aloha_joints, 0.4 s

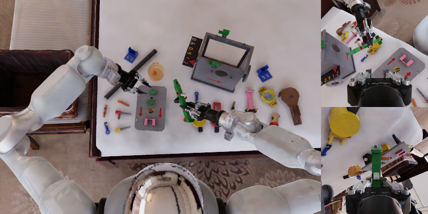R joints -9 21 -67 104 -102 -7 16, 433 -104 125, 46 77 -43, -70 62 36, 24. L joints 0 -43 40 -87 -12 -17 67, 477 50 193, -7 -65 -75, -70 57 -42, 29. Camera 51 11 1278, 31 -1 -95, 0 -100 1
[-0.006, -0.751, 0.692, -1.517, -0.210, -0.290, 1.164, 0.29, -0.162, 0.367, -1.174, 1.820, -1.779, -0.116, 0.274, 0.23]

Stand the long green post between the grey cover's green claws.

[-0.070, -0.794, 0.704, -1.611, -0.065, -0.402, 1.176, 0.29, -0.242, 0.424, -1.137, 1.594, -1.802, -0.404, 0.620, 0.00]
